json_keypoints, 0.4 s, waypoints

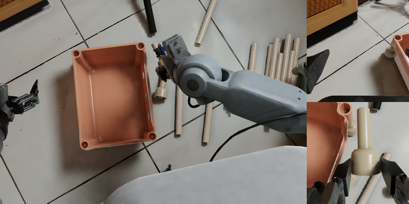R 415 -70 148, 40 13 -91, 30 -95 0, 39. L 430 321 253, 79 -24 -57, -30 -95 -2, 101. Camera 108 32 1209, 19 -4 -98, -21 -98 0
{"right": {"points": [367.5, -85.9, 257.0, 406.1, -42.1, 148.0, 424.1, -98.7, 147.8]}, "left": {"points": [335.5, 349.5, 321.8, 411.9, 263.3, 252.4, 448.1, 379.1, 254.5]}}

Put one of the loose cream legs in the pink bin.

{"right": {"points": [369.0, 0.1, 205.8, 403.3, 44.5, 99.3, 416.6, 29.5, 99.2]}}
